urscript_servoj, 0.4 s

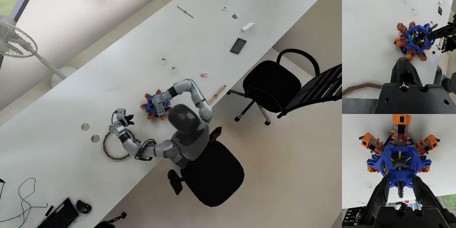R joints -121 -34 103 0 5 8 67, 305 -19 139, 24 -9 -97, 38 92 1, 42. L joints -76 64 -48 34 -48 46 -71, 346 162 152, 20 -74 -64, -74 -54 40, 0. Camera -76 196 1235, 23 -20 -95, -68 -74 -1
servoj([-2.1049, -0.5995, 1.7983, 0.0068, 0.0937, 0.1440, 1.1713]) # right
rq_move(124) # right
servoj([-1.3257, 1.1113, -0.8443, 0.5989, -0.8400, 0.8066, -1.2407]) # left
rq_move(255) # left

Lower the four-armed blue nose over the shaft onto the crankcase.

servoj([-2.0863, -0.5842, 1.8079, 0.0114, 0.0835, 0.1625, 1.1552]) # right
rq_move(255) # right
